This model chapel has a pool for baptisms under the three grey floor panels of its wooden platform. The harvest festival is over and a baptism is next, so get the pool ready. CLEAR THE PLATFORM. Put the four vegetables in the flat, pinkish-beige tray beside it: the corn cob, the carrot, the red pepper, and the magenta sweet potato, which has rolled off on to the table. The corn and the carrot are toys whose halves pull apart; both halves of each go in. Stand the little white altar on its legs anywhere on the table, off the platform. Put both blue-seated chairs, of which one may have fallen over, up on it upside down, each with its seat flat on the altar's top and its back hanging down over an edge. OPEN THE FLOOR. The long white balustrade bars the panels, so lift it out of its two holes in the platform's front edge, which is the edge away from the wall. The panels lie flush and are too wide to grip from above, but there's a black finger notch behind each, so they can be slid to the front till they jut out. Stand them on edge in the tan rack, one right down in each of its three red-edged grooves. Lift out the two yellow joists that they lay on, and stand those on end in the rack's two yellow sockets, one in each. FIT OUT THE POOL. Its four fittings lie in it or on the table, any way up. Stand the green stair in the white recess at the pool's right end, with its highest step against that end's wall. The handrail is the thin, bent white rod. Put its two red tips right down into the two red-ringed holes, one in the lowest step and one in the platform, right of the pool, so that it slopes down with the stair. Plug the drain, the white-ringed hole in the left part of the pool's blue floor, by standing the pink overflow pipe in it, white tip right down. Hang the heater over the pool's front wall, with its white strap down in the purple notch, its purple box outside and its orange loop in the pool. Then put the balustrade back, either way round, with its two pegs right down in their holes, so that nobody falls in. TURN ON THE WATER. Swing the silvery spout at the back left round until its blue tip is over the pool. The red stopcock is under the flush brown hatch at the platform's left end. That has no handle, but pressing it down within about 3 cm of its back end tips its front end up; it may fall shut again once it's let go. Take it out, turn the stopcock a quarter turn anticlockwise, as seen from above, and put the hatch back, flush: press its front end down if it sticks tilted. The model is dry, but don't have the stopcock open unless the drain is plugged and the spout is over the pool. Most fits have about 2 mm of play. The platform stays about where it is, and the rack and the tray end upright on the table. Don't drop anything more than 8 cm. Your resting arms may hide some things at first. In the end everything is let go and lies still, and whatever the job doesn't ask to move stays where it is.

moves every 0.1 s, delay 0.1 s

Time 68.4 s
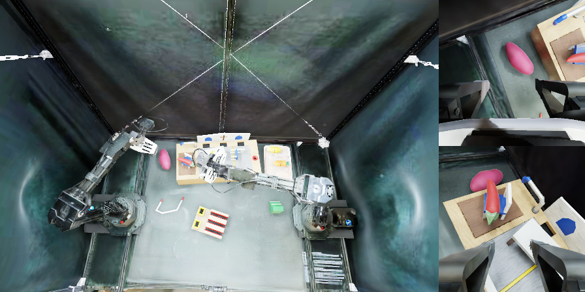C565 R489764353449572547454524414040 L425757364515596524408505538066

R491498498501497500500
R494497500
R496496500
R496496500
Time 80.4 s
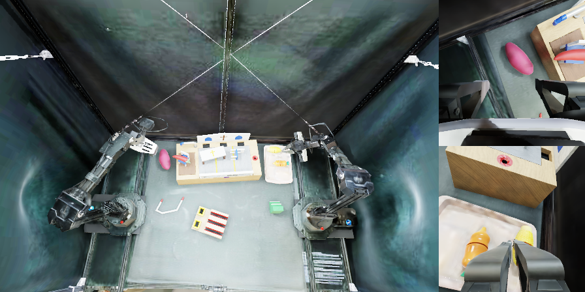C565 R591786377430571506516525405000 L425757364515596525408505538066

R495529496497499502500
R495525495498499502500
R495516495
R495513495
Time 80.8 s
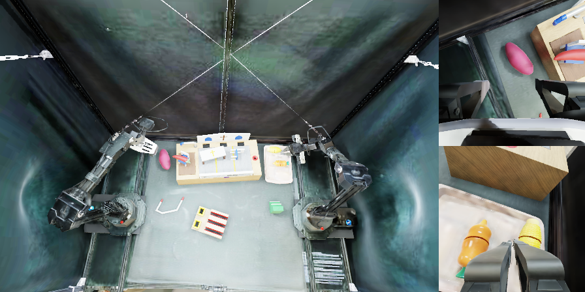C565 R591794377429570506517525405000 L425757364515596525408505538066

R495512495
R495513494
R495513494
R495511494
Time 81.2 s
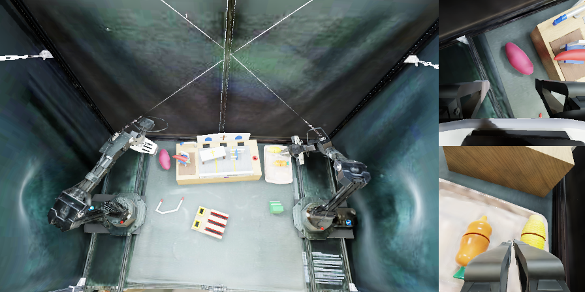C565 R591798377429570506516525405000 L425757364515596525408505538066

R495511494
R495511494
R495509494
R495506494
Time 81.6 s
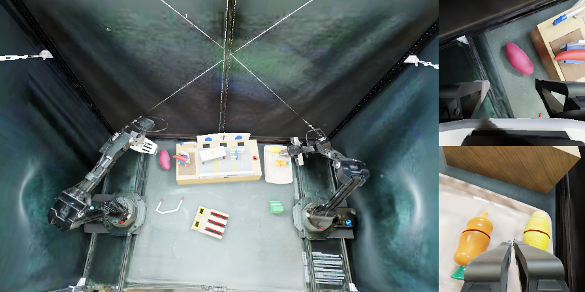C565 R591801377429570506516525405000 L425757364515596525408505538066

R495504493
R495503493497499501500
R495503493
R495502494
R494502494
R494502494
R494502494
R495502494
R495502494
R496502494
R495501494
R496502494
R496502494
R496502495
R495501494
R496501495
R496501495
R495501494
R496501495
R496486495 L504500500501505500500
R496472495 L508500500501511501500
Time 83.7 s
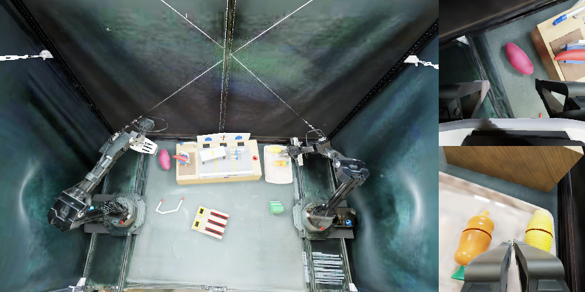C565 R591801377429570505516523404000 L425757364515596525408505538066

R495458497 L510500499501515501500
R496468500502498501500 L515500499502518501500
R496482500502498501500 L518501498502521501500
R497492500 L520501498502523502495
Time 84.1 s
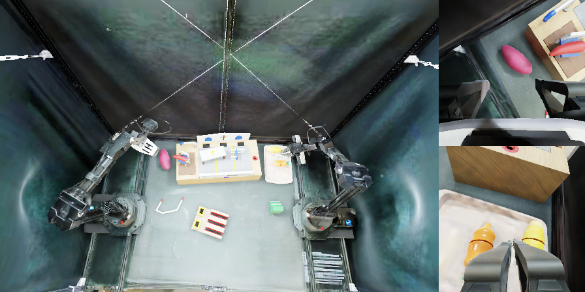C565 R591792376429570504516522404000 L428757365518595524416502554066

R496493501 L519501498502523502495
R496494501 L520501498502523501495
R497494501 L520500498502523501500
R497494502 L520500498502523501500
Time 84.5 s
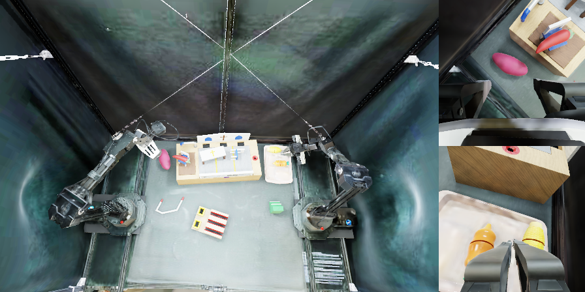C565 R591792375429570504516522404000 L434757364522595521434499575060

R497494502 L520500497501523501500
R497494502 L519501497501523502500
R497494502 L519501497501523502500
R496495501 L520501496501523501494
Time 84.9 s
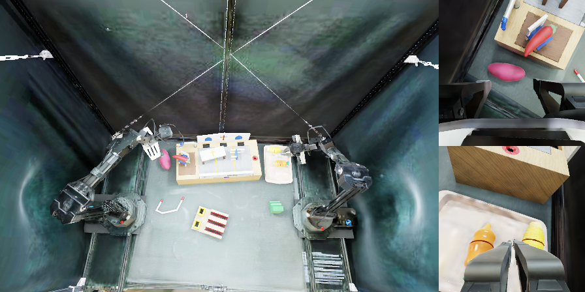C565 R591792375429570504516522404000 L439756364525595517457496590060

R497495501 L520501497502523501494
R496495501 L519501496502523501495
R497495501 L520501496501523502500
R497494501 L519500496501523502500
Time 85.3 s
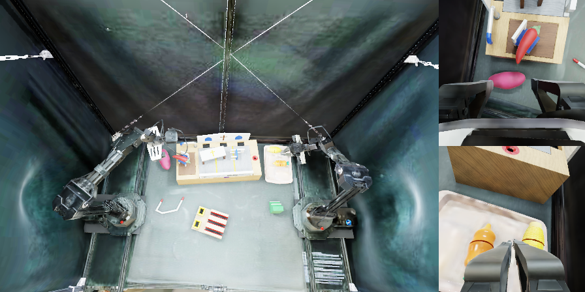C565 R591792375429570504516522404000 L445756364527595512484492598054

R496495501 L519500496501523501500
R497495501 L519501495501523501500
R496495501 L520501495501523501500
R497495501 L516507495500516501500
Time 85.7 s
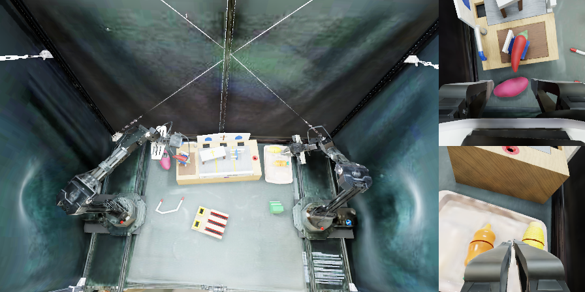C565 R591792375429570504516522404000 L450756364528596506512490599053

R497495501 L512511496500509500500
R497495501 L508512497499505500500
R497495501 L507513495499504500500
R496495501 L505514494498504501500
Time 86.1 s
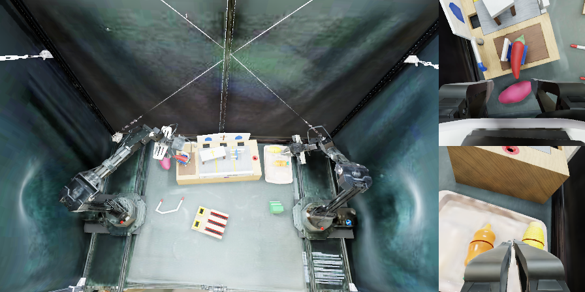C565 R591792375429570504516522404000 L454758364528596505522488597053

R497495501 L505514494498504501500
R498495502 L505513494498503500500
R497496501 L505513494499503500500
R498496501 L504510494
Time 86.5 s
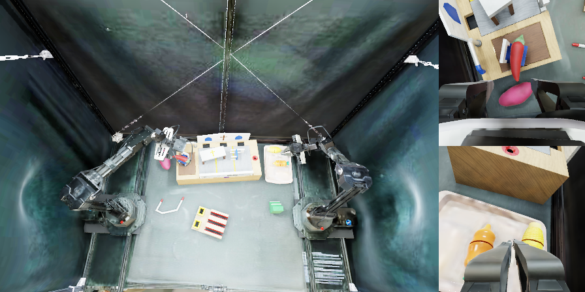C565 R591792375429570504516522404000 L454761364528596504525488596053

R497496502 L503508494
R497496502 L502506494
R497496501 L502506493
R498496501 L502506494
R498496501 L502506493
R497496501 L502506494
R497496501 L501506494
R498496501 L501505494
R498496501 L501505494
R498496501 L501505494
R498496501 L501505494
R498496501 L502505494
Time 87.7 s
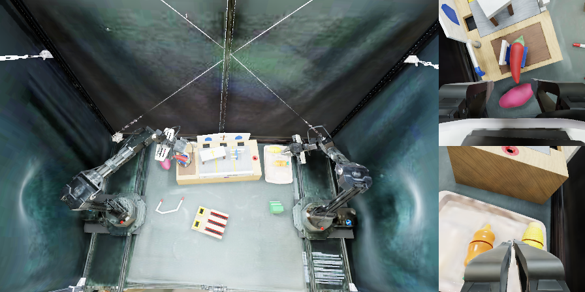C565 R591791376429570504516522404000 L455762364528596504526488596053

R498497501 L501504495
R498498501 L501503497
R498499501 L501502498
L501502498
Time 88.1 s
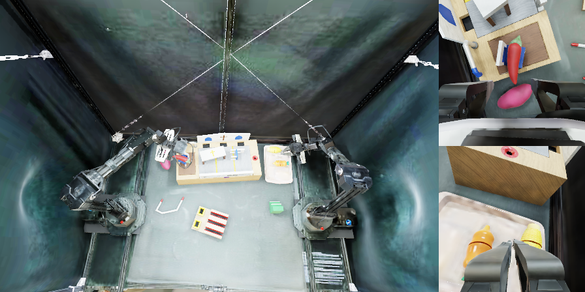C565 R591791376428570504517523404000 L455763363528596503527489596053

L501502498
L501502498
L501502498
L501502498
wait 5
L502510500
L503518500
L504521501
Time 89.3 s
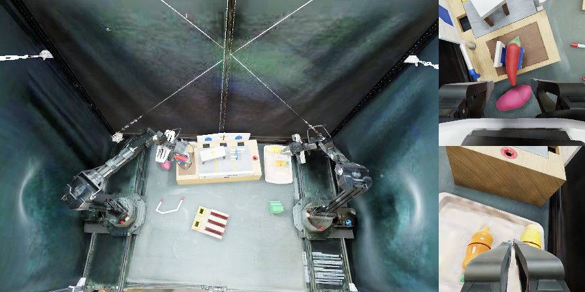C565 R590791376428570504517523404000 L456765362528596503527490596053

L502513501
L502511500
L501511501
L502511500
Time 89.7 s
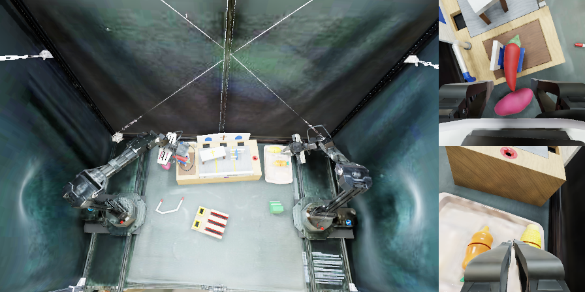C565 R590791376428570504517523404000 L456771363528596503527490596053

L501510501
L502509500
L501508500
L501508500
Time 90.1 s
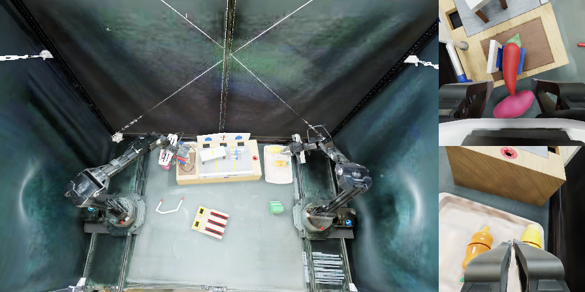C565 R590791376428570504517523404000 L457774363528596503527490596053

L501506500
L501503501
hold
hold
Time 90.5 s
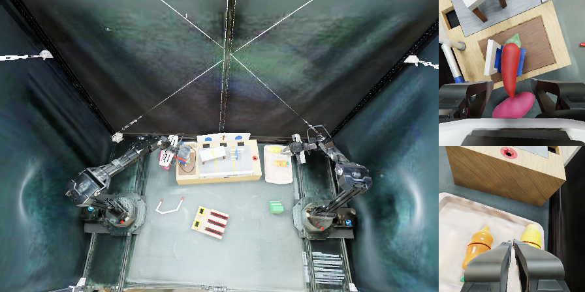C565 R590791376428570504517523404000 L457776363528596503527490596053

hold
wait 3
L500499500500500500460
L499500500499500500460
L499500500500500500461
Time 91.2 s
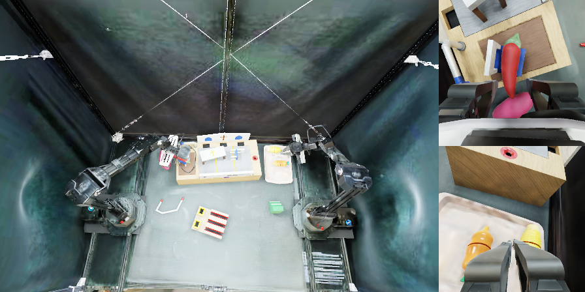C565 R590791376428570504517523404000 L457776363528596502527490596030

L500500500500500500480
L500499501500500500485
L499500501500499500485
L499499501500499500485
L500488500
L500477500
